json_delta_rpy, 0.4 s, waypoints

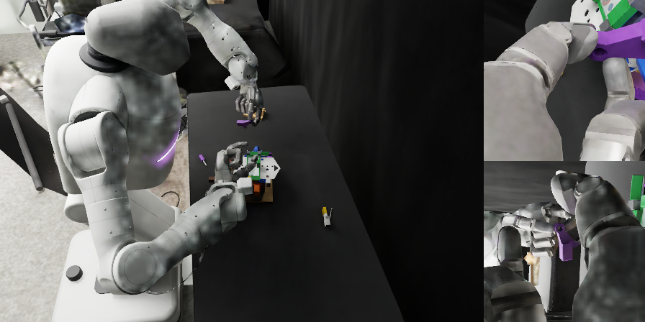R 379 -44 261, 82 56 9, 52 -69 -50, 37, tips -48 -72 198, -46 -118 199, -24 -78 97, -5 -82 91, 16 -87 80. L 412 177 197, -30 -93 -22, 21 16 -96, 12, tips -42 84 193, -42 104 193, -25 77 99, -5 79 94, 14 83 85. Camera 259 -829 1058, 8 68 -73, 99 -12 0

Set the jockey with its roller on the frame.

{"right": {"position": {"x": 1.8, "y": 54.5, "z": -27.5}, "rotation": {"roll": 13.6, "pitch": 14.5, "yaw": -7.1}, "grip": 0.43, "thumb": {"thumb_x": 0.1, "thumb_y": -0.3, "thumb_z": -0.1}, "index": {"index_x": 0.2, "index_y": 0.5, "index_z": -0.1}, "little": {"little_x": 0.0, "little_y": -0.1, "little_z": 0.0}}, "left": {"position": {"x": 13.6, "y": -44.0, "z": 25.6}, "rotation": {"roll": -20.5, "pitch": 6.1, "yaw": 2.9}, "grip": 0.00, "index": {"index_x": 0.0, "index_y": -0.1, "index_z": 0.0}}}
